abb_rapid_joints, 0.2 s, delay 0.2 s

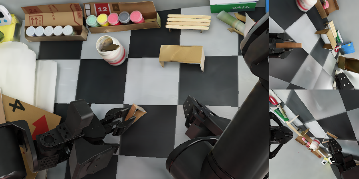R joints -75 -21 151 -133 -43 87 -75, 302 -116 140, 76 46 -46, 6 65 76, 0. L joints -20 53 -79 -110 41 14 11, 308 57 41, 44 -62 -65, -81 -58 0, 19. Camera 131 -213 852, 28 28 -92, -1 -96 -29
T_ROB_R: MoveAbsJ [-75.1,-21.4,150.5,-133.2,-43.2,87.5,-74.7], vmax, fine, tool0;
T_ROB_R: g_MoveTo 0.0;
T_ROB_L: MoveAbsJ [-19.5,53.3,-78.8,-109.6,41.1,14.4,10.7], vmax, fine, tool0;
T_ROB_L: g_MoveTo 19.1;

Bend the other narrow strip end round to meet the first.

T_ROB_L: MoveAbsJ [-19.4,55.1,-78.8,-111.6,41.6,14.7,10.8], vmax, fine, tool0;
T_ROB_L: g_MoveTo 44.6;
